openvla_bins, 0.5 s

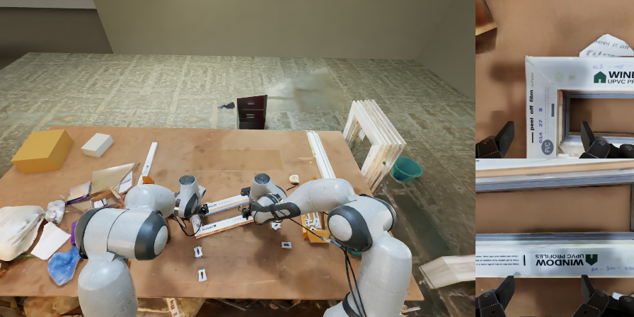R 89 327 1199, -5 68 73, 95 -19 24, 80. L -228 335 1185, -2 69 72, 94 -23 25, 80. Camera 1151, 2 -69 -73

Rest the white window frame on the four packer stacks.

164 98 159 127 125 123 228 128 128 128 128 128 128 229
